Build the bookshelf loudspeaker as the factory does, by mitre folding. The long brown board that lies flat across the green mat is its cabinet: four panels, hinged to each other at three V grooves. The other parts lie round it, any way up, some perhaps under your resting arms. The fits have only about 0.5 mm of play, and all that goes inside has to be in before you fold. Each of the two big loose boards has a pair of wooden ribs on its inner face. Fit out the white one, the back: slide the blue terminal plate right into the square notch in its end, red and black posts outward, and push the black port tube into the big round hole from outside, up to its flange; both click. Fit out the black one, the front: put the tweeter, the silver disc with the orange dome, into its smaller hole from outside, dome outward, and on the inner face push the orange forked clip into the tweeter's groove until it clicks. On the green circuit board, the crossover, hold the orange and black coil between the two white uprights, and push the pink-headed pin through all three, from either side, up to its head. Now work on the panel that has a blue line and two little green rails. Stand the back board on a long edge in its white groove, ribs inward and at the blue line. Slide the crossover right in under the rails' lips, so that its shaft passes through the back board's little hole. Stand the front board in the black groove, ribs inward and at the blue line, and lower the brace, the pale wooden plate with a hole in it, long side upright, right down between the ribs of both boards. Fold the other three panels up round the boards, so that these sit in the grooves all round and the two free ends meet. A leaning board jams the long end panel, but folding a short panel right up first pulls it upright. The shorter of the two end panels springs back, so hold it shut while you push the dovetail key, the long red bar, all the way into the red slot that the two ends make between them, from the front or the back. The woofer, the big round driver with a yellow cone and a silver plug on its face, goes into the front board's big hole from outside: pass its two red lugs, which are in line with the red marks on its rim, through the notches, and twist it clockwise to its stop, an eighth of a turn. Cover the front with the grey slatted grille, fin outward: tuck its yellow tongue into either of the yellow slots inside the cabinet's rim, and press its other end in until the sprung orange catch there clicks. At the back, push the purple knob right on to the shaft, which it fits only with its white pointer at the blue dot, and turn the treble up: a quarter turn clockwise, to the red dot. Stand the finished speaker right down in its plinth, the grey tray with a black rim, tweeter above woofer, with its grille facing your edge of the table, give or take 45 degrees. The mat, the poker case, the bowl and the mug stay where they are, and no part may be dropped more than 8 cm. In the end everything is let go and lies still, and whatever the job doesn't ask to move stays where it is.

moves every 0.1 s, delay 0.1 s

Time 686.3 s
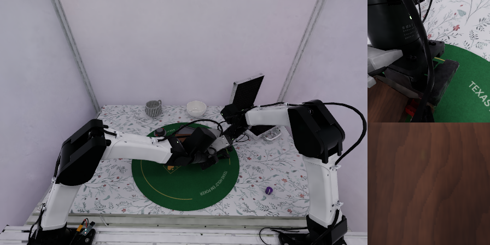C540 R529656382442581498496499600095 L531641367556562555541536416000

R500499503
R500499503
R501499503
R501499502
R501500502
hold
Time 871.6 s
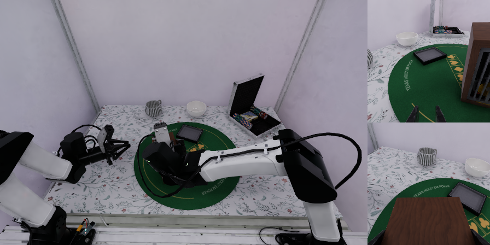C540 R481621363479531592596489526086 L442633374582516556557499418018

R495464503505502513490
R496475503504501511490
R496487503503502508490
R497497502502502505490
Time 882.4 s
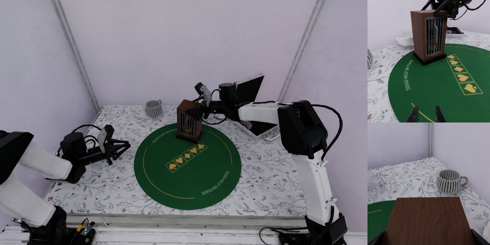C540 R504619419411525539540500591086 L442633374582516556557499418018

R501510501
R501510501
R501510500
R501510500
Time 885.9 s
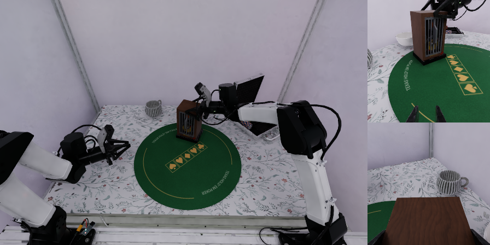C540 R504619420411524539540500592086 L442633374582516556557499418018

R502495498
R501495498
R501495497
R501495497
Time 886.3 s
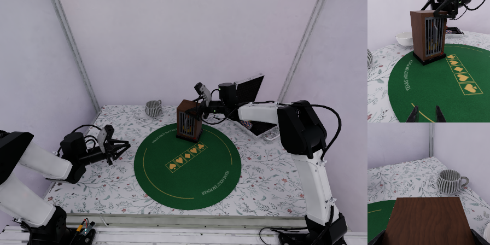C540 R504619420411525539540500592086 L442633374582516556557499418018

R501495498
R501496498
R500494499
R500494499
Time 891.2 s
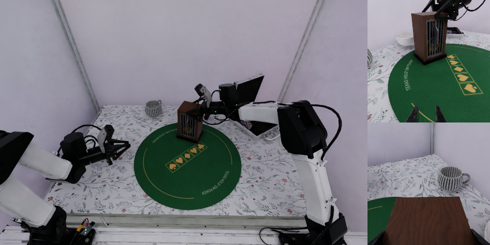C540 R505621419411527537539500592086 L442633374582516556557499418018

R500495502501501500490
R500497502
R500499500
R500500500500500500490
R500502500
R500503500
R500504500
R500505500
R500505501
R500505500
R500505501
R500505501
R501505501
R500504500
R501504500
R500504499
R501504500
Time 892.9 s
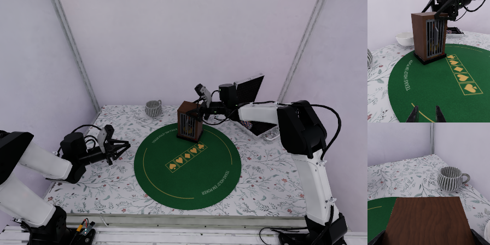C540 R505621419411527538539500592086 L442633374582516556557499418018

R500504499
R501504499
R501504499
R501504499499500500514
R501504499499500500510
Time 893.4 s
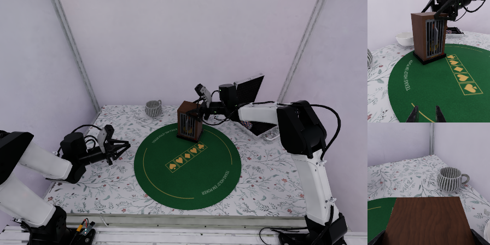C540 R505621420411526538539500592086 L442633374582516556557499418018

R500504499499500499509
R502518495491500496500
R503524493488500495500
R504525494487500495500
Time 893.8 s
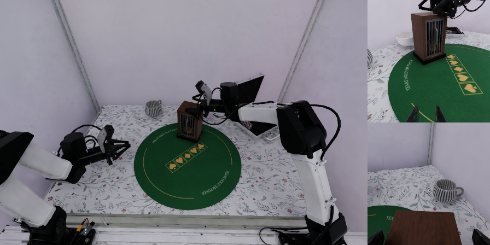C540 R504616421410518540539492592095 L442633374582516556557499418018

R503524494487500495500
R503524494487500495500
R503523494488500495500
R503521495490500495500
R502517495491500496500
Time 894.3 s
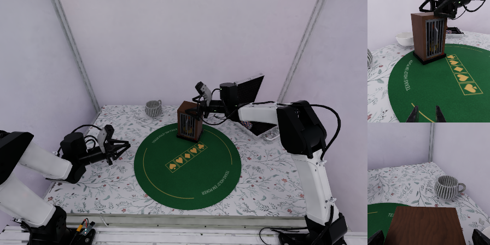C540 R504618420410521539539495592095 L442633374582516556557499418018

R501513496493500497500
R501509497496500498500
R501504499
hold
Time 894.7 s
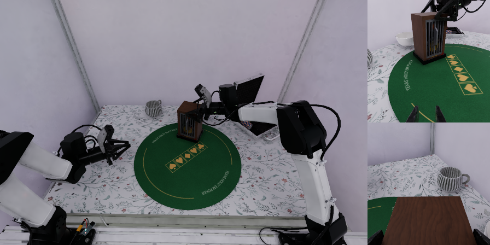C540 R505622419411527537539499592095 L442633374582516556557499418018

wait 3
R504496500
R507492499
R511487497
R514481495
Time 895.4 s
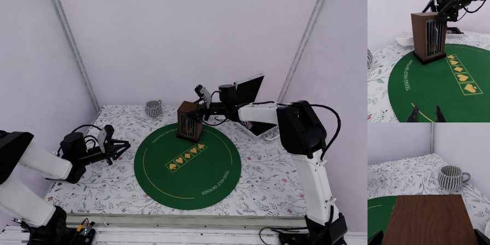C540 R505623419411528537539500592095 L442633374582516556557499418018

R525472491
R534466488
R534469486
R538474487502498500500
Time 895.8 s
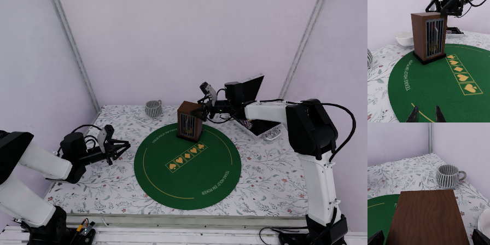C540 R514616417412528539541501591095 L442633374582516556557499418018

R539483488502497499500
R541492487501497499500
R530496489501497499500
R526498492501496499500
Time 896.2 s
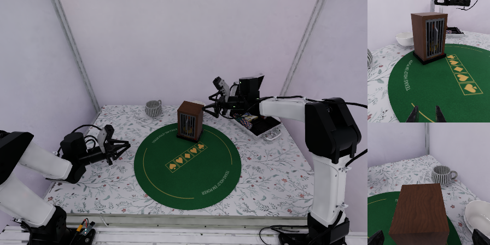C540 R525611415413528541542501591095 L442633374582516556557499418018

R521498494502495500500
R521500494502495500500
R521500494502496500500
R516497495502496500500
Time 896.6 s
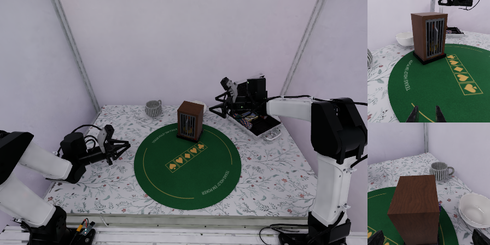C540 R532612415413528540542501591095 L442633374582516556557499418018

R512495494502496500500
R508495494502496500500
R509495494502496500500
R510495496503497500500
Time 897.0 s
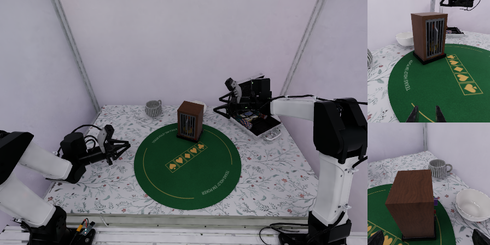C540 R536613416413529539541501591095 L442633374582516556557499418018

R511496496503497501500
R510496496502497501500
R508496495502496501500
R504495495503496500500
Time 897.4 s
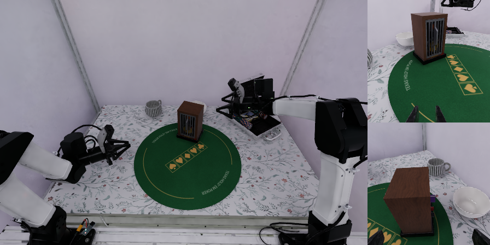C540 R539613416413528540542502591095 L442633374582516556557499418018

R502495494503496500500
R501495495502497500500
R500495495502497500500
R500494495502497501500
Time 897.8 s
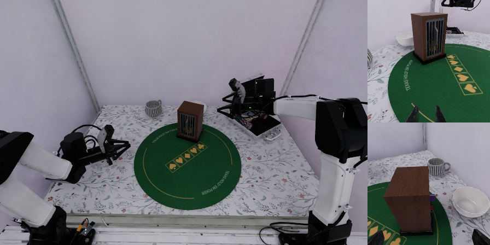C540 R540613416412528539541501591095 L442633374582516556557499418018

R501494496502498501500
R501495497
R501498499
hold
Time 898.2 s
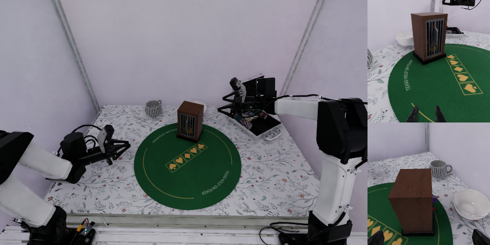C540 R540611415411527538539500592095 L442633374582516556557499418018

R500503501
R500503501
R500502501
hold
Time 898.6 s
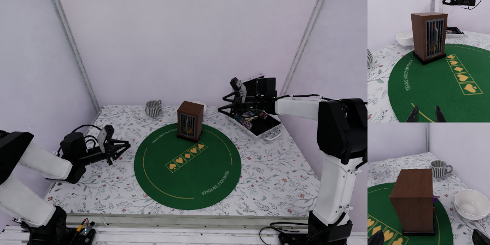C540 R540612414411527537539500592095 L442633374582516556557499418018

hold
hold
hold
hold
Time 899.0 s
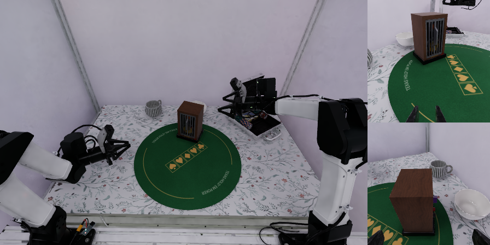C540 R540612414411527538539500592095 L442633374582516556557499418018

hold
hold
hold
hold
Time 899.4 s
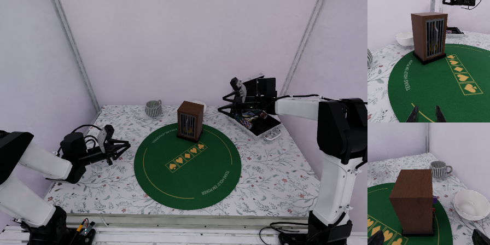C540 R540611414411527538539499592095 L442633374582516556557499418018

hold
hold
hold
hold
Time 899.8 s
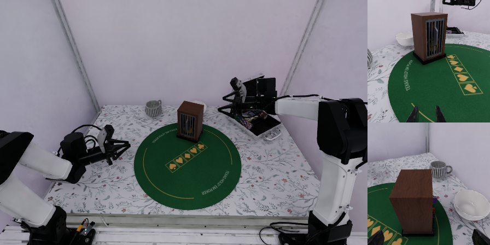C540 R540611414411527538539499592095 L442633374582516556557499418018

hold
hold
hold
hold
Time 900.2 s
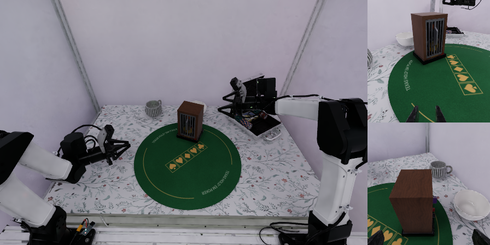C540 R540611414411527538539499592095 L442633374582516556557499418018

hold
hold
hold
hold
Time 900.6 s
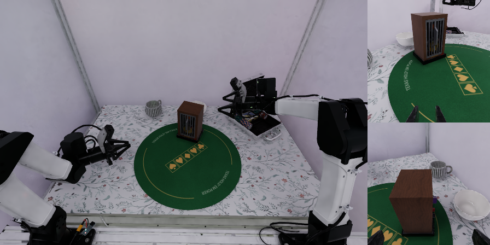C540 R540611414411527538539499592095 L442633374582516556557499418018

done
